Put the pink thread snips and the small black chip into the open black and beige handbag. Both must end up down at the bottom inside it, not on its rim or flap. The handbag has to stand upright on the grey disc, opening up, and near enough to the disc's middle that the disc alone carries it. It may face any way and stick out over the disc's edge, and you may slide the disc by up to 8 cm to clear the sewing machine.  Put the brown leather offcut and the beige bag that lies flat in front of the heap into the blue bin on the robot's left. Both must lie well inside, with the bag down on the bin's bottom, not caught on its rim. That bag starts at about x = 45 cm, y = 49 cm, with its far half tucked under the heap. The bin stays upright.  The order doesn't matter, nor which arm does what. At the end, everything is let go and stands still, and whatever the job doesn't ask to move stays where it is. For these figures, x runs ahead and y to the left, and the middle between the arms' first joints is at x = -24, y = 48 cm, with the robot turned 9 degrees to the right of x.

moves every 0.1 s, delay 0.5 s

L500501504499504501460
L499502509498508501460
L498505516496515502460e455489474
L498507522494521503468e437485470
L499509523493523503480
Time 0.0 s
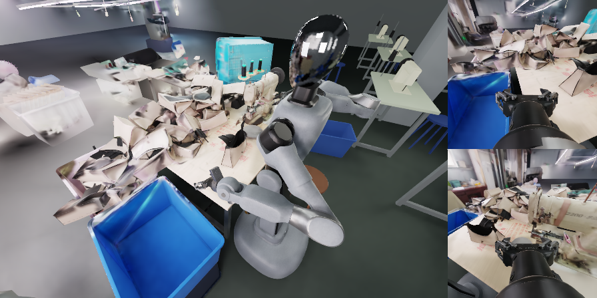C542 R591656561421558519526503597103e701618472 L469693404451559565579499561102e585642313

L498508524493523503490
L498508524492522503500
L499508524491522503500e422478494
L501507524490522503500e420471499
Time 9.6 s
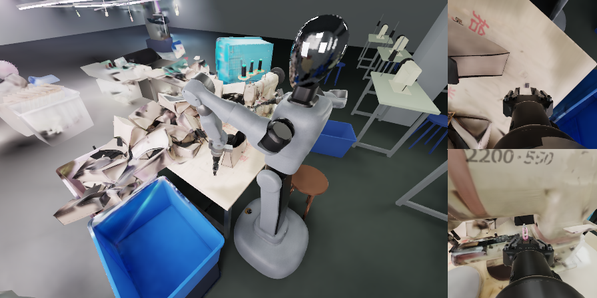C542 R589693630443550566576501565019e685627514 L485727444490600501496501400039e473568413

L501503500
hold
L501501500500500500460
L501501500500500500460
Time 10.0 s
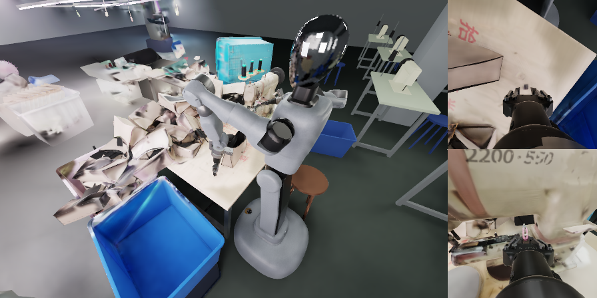C542 R589693630443550566576501565019e685627514 L486730443490599501484500401039e473570414

L501499499500500500473e497504496
L501498499500500500485e497503496
L501498500500499500485
L501499500500500500485
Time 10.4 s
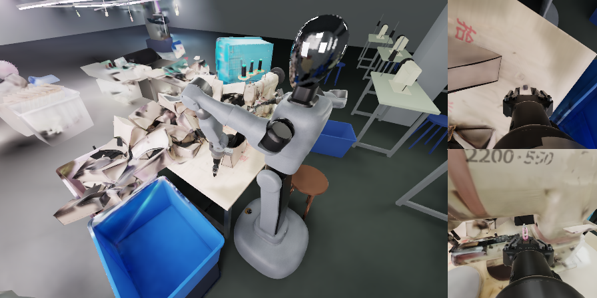C542 R589693630443550566576501565019e685627514 L486730443490599501484500401033e471572412

hold
hold
hold
hold
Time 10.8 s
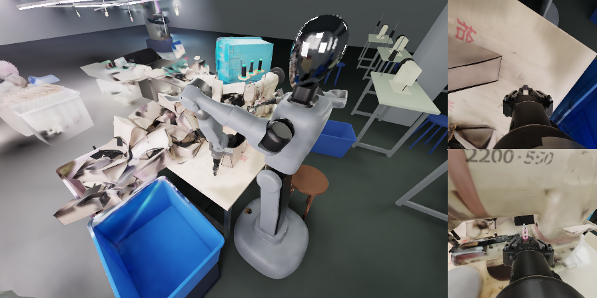C542 R589693630443550566576501565019e685627514 L486730443490599501484500401016e471572410

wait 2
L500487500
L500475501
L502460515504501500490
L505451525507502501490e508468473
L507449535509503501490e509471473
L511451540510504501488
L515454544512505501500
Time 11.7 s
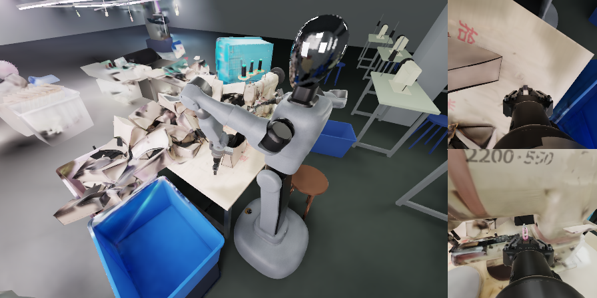C542 R589693630443550566576501565019e685627514 L486727442490599501484499401016e471569408

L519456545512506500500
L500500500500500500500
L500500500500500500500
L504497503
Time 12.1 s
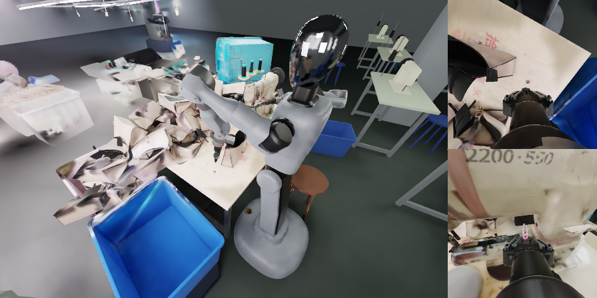C542 R589693630443550566576501565019e685627514 L487707454489599511481509402000e475557400

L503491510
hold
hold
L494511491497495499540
